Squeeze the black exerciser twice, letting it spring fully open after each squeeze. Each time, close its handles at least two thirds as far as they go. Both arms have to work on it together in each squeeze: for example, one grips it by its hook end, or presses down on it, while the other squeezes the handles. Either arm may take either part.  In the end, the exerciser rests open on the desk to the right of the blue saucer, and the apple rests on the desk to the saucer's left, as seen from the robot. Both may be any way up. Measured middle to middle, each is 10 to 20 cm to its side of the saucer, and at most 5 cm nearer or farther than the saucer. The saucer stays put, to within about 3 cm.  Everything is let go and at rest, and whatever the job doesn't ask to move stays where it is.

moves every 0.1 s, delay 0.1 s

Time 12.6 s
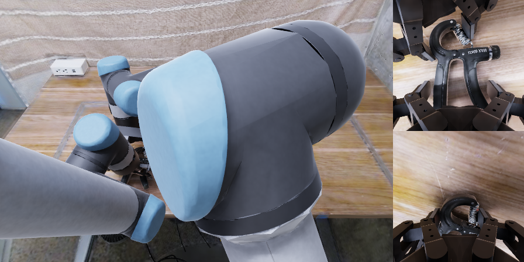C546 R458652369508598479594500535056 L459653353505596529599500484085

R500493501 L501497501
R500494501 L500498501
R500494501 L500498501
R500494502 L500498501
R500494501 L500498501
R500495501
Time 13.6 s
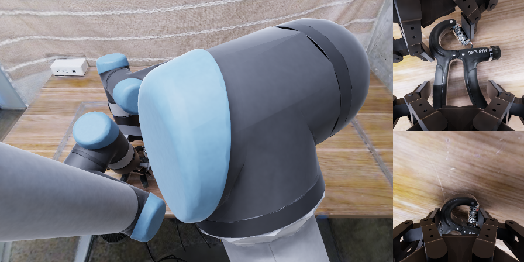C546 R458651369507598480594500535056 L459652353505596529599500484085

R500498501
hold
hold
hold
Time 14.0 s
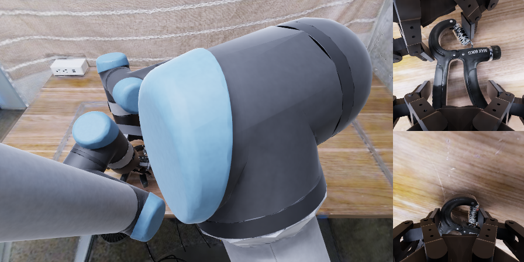C546 R458650369507598480594500535056 L459652353505595529599500484085

hold
L500500498499501500486
L499499497499502500486
L498498497500503500486
L497498497500503500490
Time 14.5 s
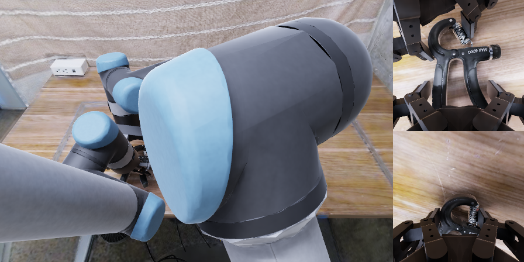C546 R458650369507598480594500535056 L459652353505596529599500484080

L497498497500503500500
L497498497
L495497497500506501489
L493497497500510501489
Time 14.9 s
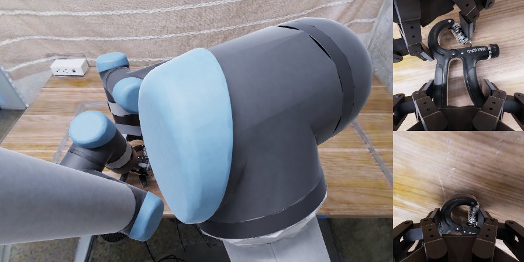C546 R458650369507598480594501535056 L459651353506596529598500481071

L492497498500510501460
L492498498500510500460
L493498499500508500460
L495499499499507500460
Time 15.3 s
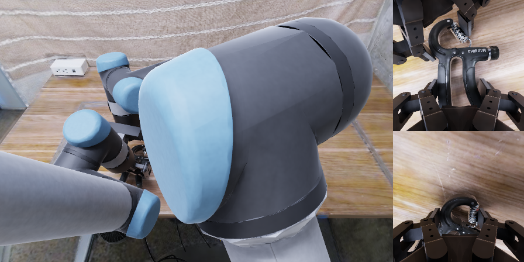C546 R458650369507598480594501535056 L457651353508595529597500475061

L497500499499505500460
L499500498499503500460
L500501498499502500460
L501501498499501500460
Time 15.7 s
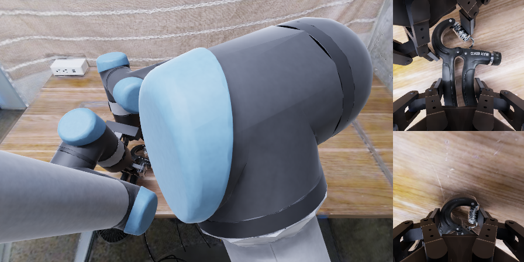C546 R458650370507598480594500535056 L456650353509596528595500470046

hold
hold
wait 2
L504501498500496500514
L507502498500491500510
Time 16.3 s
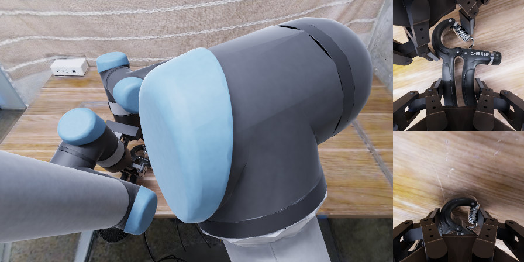C546 R458650370507598480594500535056 L456650353509596528595500470046

L507502498500490500510
L508503498500488500524
L509504498500488500524
L508505498500487500513
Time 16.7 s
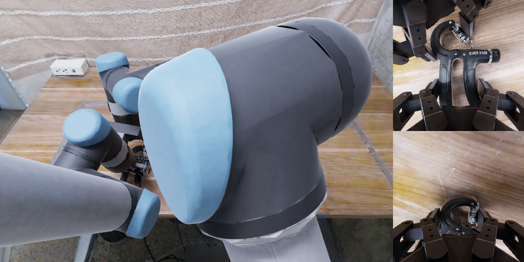C546 R458650369507598480593501536056 L457650353507596529597500476058

L506505498499490500513
L505506498499492500519
R502500501 L503507498499494500515
L502507498499496500515
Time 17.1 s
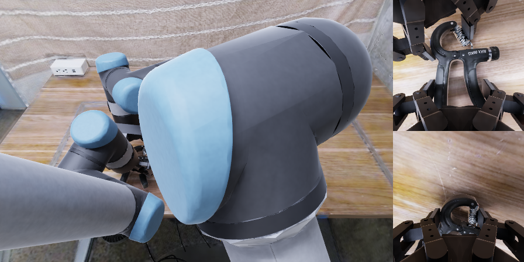C546 R458650369507598480593501536056 L459651353504595530599500486070

L502506497499498500515
L501504498499499500505
L501503498
L498501498500505501486
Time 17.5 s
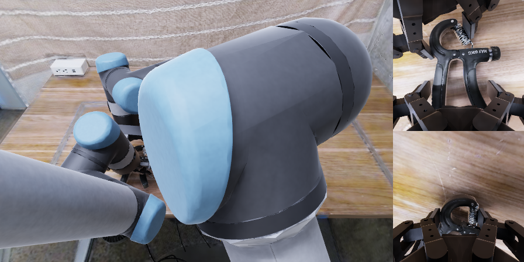C546 R458650369507598480593500536056 L459652353504596529599499488085

L495499498500509501486
L492497498500513501475
L491496498500516500475
L491496499500514500460
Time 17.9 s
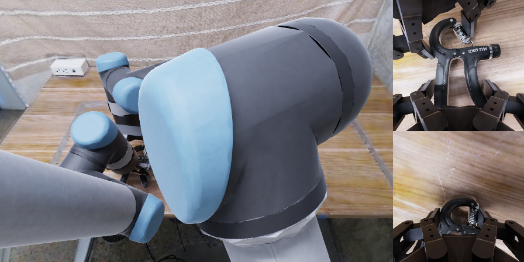C546 R458650369507598480594500535056 L458651352505596529598500482073

L492497499500512500460
L493497500500509500460
L495498500500507500460
L497499500499505500460
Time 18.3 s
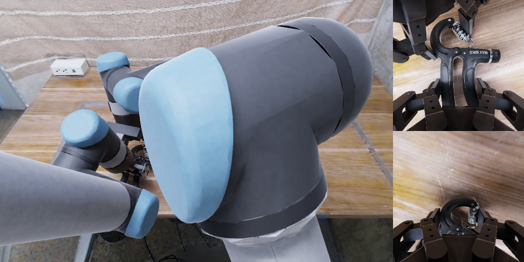C546 R458650370507598480594500535056 L457650352508595529596500473052

L499500499499503500460
L500500500500502500460
L500500500500501500460
hold
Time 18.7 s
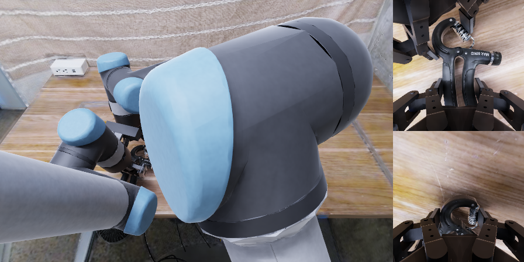C546 R458650370507598480594500535056 L456650352509596528595500470046

hold
L503500500500495500514
L506501499500490500510
L509503499500485500524
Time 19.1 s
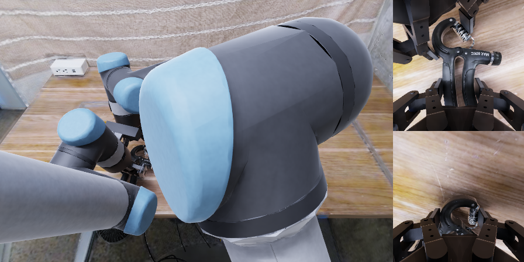C546 R458650370507598480594500535056 L456650352509596528596500470046

L512505499500482500524
L511504499500484500538
L507504499500487501528
R500499501 L504498497500492501520
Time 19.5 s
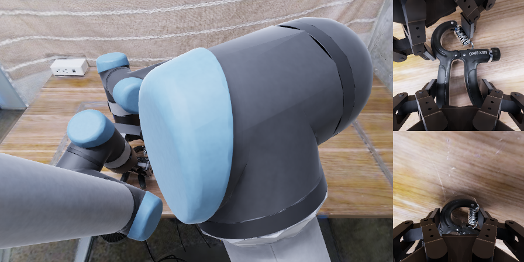C546 R458650369507598480593501536056 L458651353506596529599499483068

R500498501 L502492495499495501515
R500498501 L501489494499498500505
R500497501 L500485493
R500495502 L500482493
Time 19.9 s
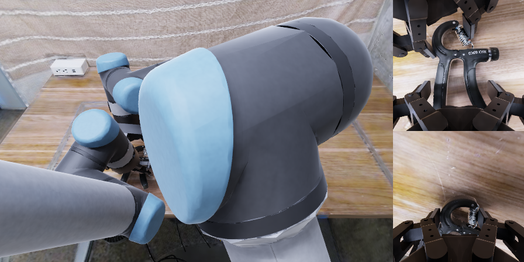C546 R458650369507598480593500536056 L459650352504596529599500488085

R500494502 L500480493
R500493502 L500478493
R500493502 L500477493
R500493502 L500476493
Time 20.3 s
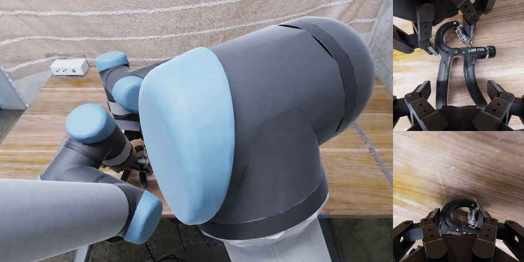C546 R458649369507598480593500536056 L459645350504596529599500488085

R500493502 L500476493
R500493502 L500478493
R500479502 L500462488
R500465502 L499446483
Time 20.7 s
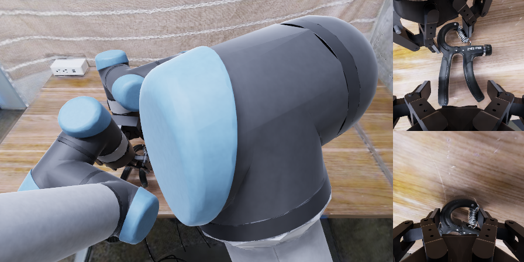C546 R458648369507598480593500536056 L459639348504596529599499488085

R500453502 L498435480
R500446502 L498430479
R500456502 L498445483
R500469502 L499462488
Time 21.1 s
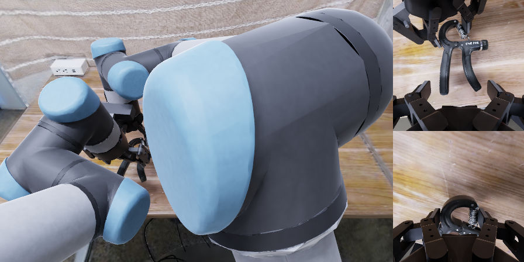C546 R458640369507598480593500536056 L458627345504596528599499488085

R500481502 L499478493
R500490502 L500489496
R500495502 L500495499
L500498500
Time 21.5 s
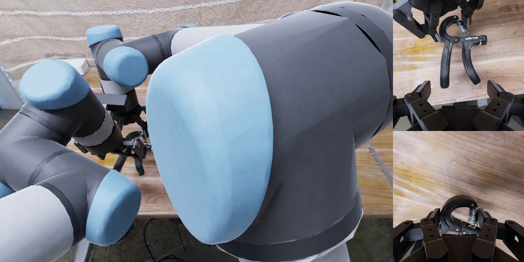C546 R458632369507598480593500536056 L458618342504596528599499488085

hold
R500503500
R500503500
R500503500
R500503500
R500503499
R500503499
R500503499
R500503499
R500503499
R500503499
R500503499
R500503499
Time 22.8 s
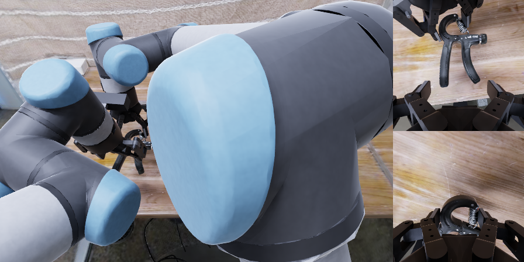C546 R458632370507598480594500535056 L458618342504596529599500488085

R500503499
R500502499
R500502499
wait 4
R507500506500501500490
R529499524500503500490
R562498550501505500490
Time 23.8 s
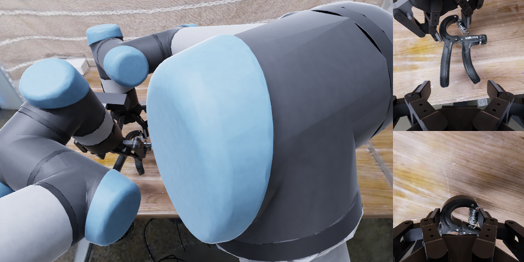C546 R459632370507598480594500535056 L458618342504596529599500488085

R603496576501508500490
R592496567501507500490
R624493580501509500490
R597493559501506500490
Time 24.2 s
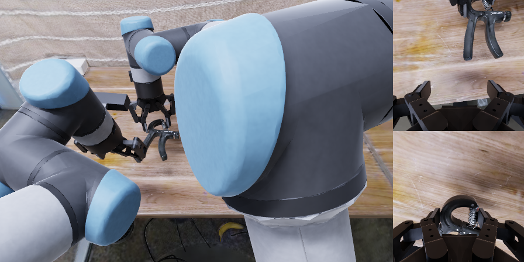C546 R477633384506598480595500530056 L458618342504596529599500488085

R630492567501508500490
R603493550501506500490
R638492555501509500490
R608492540501507500490
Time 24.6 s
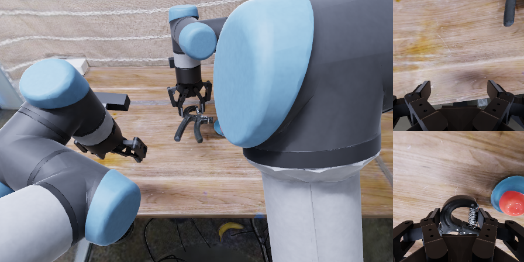C546 R500632398505598480597500525056 L458618342504596529599500488085

R639491542501509500490
R608492529501507500490
R632492528500508500490
R601492519500506500490
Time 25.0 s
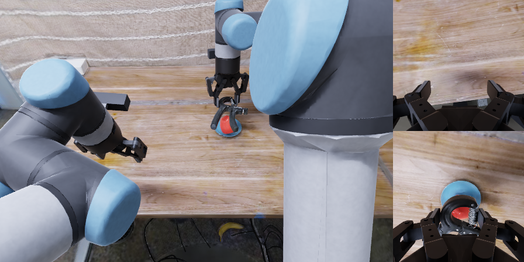C546 R532632409504598479598500518056 L458618342504596529599500488085

R615492515500507500490
R613492510500507500490
R599492506500506500490
R573493503500504500490
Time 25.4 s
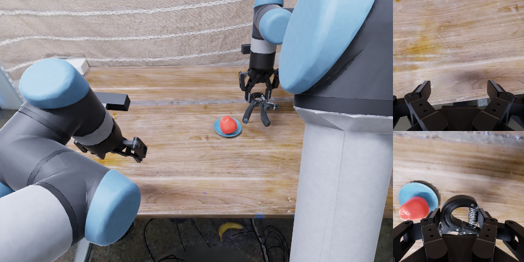C546 R559631413502598479599500512056 L458618342504596529599500488085

R546494500
R525494499
R513495499
R506495499
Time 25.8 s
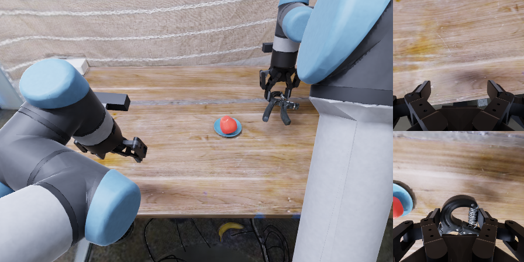C546 R572631414502598478600500510056 L458618342504596529599500488085

R504495500
R502495500
R502495500
R501496500
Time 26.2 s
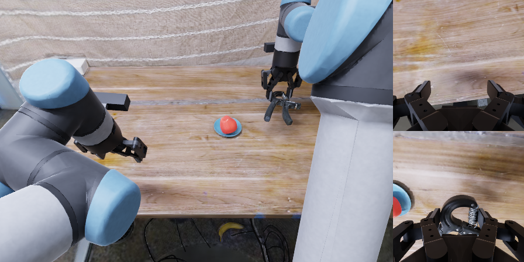C546 R573630414502598478600500510056 L458618342504596529599500488085

R501496500
R501497500
R501497500
hold
hold
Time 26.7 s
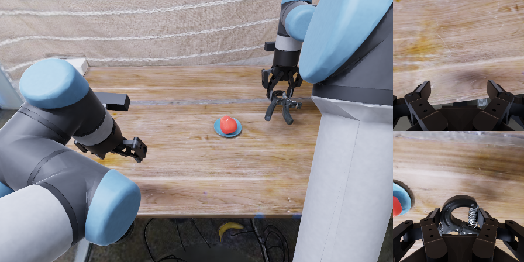C546 R574629414502598479600500510056 L458618342504596529599500488085

hold
L503499503
L512496512
L525492526499500500500
L542489544498500500500
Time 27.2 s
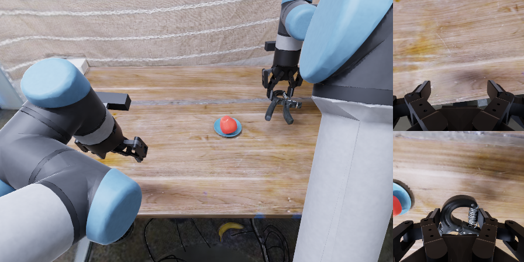C546 R574629414502598479600500510056 L458618342504596528599500488085

L560489561497500500500
L577493576496500500500
L593500587495500501500
L576503569496500501500
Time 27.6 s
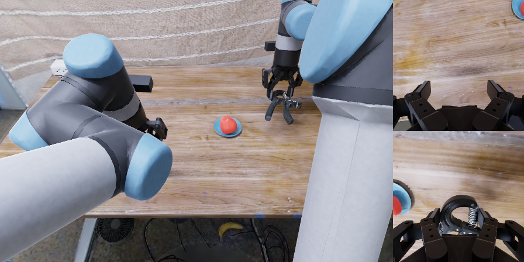C546 R574629414502598479600500510056 L471615356504596526599499488085

L586512572496500501500
L594522573496500501500
L605534576496500501500
L585530560497500500500
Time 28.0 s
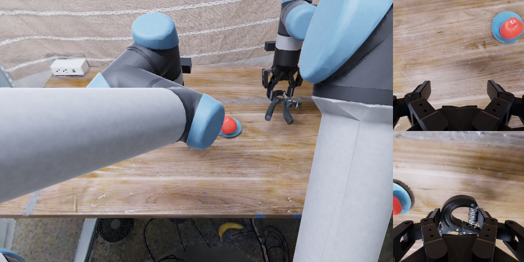C546 R574629414502598479600500510056 L492617374503597523599499488085

L587538557496500501500
L585544552497500501500
L584548548497500501500
L577547540497500501500
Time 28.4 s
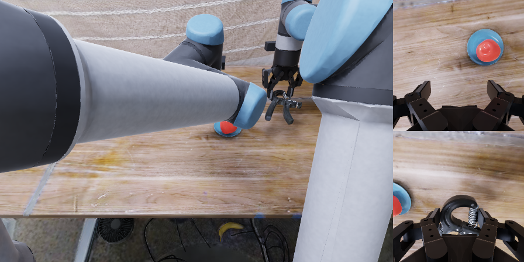C546 R574629414502598479600500510056 L513626389503598520599500488085

L560539530
L540527519
L524516511
L513508506
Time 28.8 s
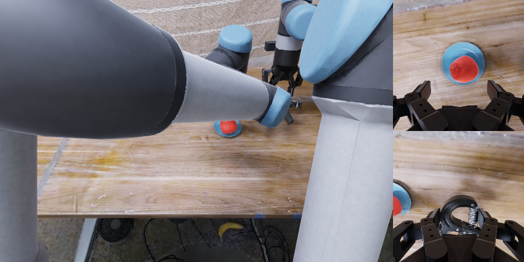C546 R574629414502598479600500510056 L528636397502598518599500488085

L507504503
L504502501
L503501500
L502500500
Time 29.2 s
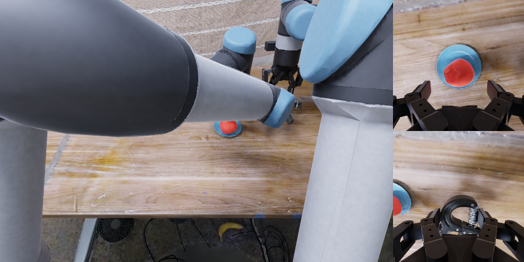C546 R574629414502598479600500510056 L530637398502598517599500488085

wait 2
R500507500 L501504501
R500513500 L501508502
R500519500 L501511503
R499523499 L501514503
R499526499 L500515504
R499527499 L500515504
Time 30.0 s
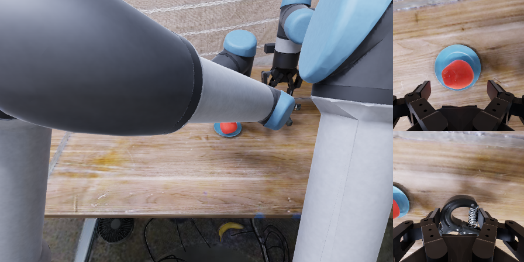C546 R574632414502598479600500510056 L531639398502598517599500488085

R499528498 L499516504
R499526498 L499514504
R499526498 L498515504
R499526498 L498515504
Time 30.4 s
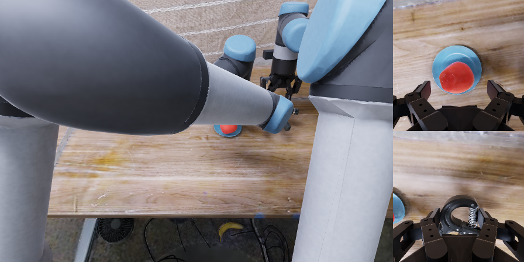C546 R574638414502598479600500510056 L531643399502598517599500488085

R499527498 L498515504
R499528498 L498516504
R499529497 L498516504
R499529497 L498516504
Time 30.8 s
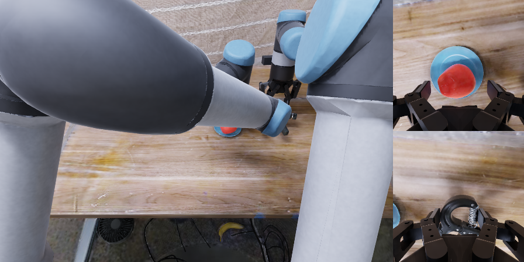C546 R574643415502598479600500510056 L531646400502598517599500488085

R499529497 L498516505
R499526497 L498515504
R499523497 L498512504
R499520497 L498510503
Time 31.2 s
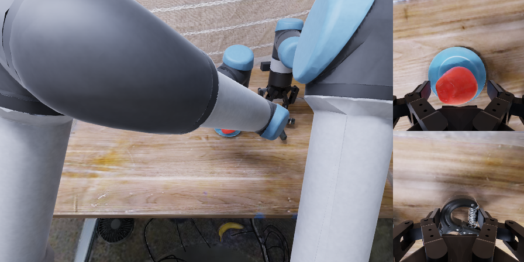C546 R574649414502598479600500510056 L531650401502598517599500488085

R499515498 L498506502500500500493
R499511498 L498504502500500500493
R499508498500500500514 L498501501500500500482
R499506497500500500510 L498500501500500500482
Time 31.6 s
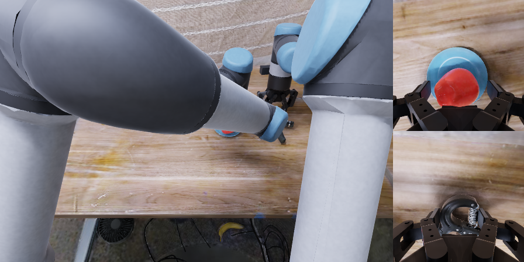C546 R574652414502598479600500510056 L531652401502598517599500488082

R499505497500500500529 L498499501500500500460
R499504497499500500529 L498498501500500500460
R499502497499500500528 L498497501500500500460
R499501497499500500518 L498496500500500500460
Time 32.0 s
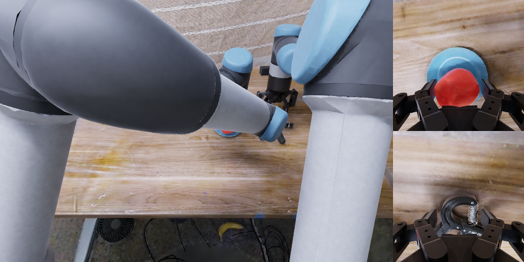C546 R574653414502598480600500510067 L531652401502599517599500488067

R499492498499500500507 L493488501500500500460
R499483498 L487480502500500500460
R499477499 L483477502500499500460
R499473499 L481478502500499500460
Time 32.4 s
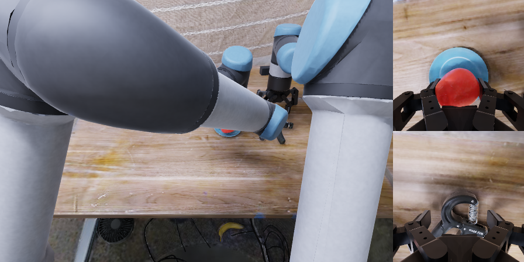C546 R574652414502598479600500510085 L531651401502599517599500488054

R499473499 L481481502
R499474500 L482484501
R500475500 L483486501
R500477500 L484487501
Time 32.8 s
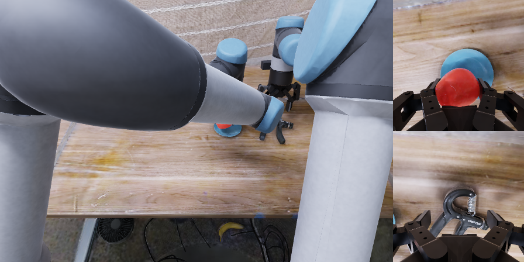C546 R574646414502598479600500510085 L526646401501599517599500489053

R500479500 L485489501
R499481500 L486490501
R499483500 L487491501
R499486500 L490493500
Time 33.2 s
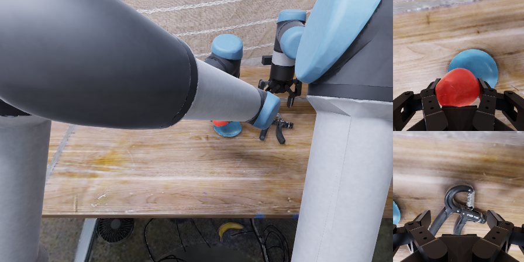C546 R574642414502598478600500510085 L524643402501599517599500489053

R499487500 L491493500
R499488500 L491494500
R499488500 L491494500
R499488499 L491494500
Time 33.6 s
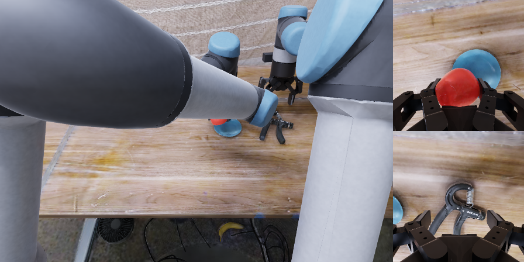C546 R574639414502598478600500510085 L522642402501599517599500489053

R499489499 L492494500
R499489499 L492494500
R499490500 L493495500
R500491500 L493495500
